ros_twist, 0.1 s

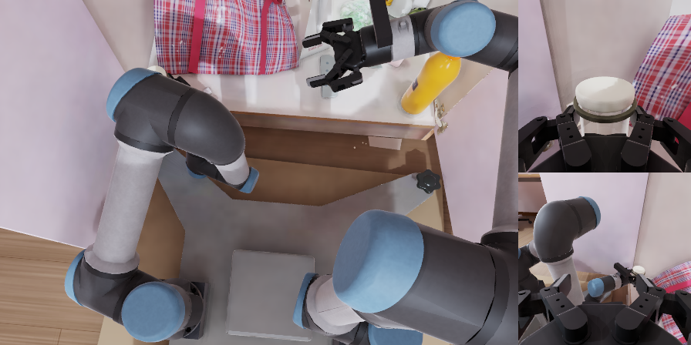R 500 -30 427, -12 93 -35, 99 13 0, 85. L 636 386 90, 74 64 -19, 65 -76 -1, 60. Camera 50 36 1042, 32 2 -95, 8 -100 0

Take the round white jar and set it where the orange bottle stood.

right_twist: {linear: {x: 0.000, y: 0.000, z: 0.000}, angular: {x: 0.00, y: 0.00, z: 0.00}}
right_gripper: {position: 0.085}
left_twist: {linear: {x: 0.003, y: -0.003, z: -0.044}, angular: {x: 0.00, y: 0.00, z: 0.00}}
left_gripper: {position: 0.020}
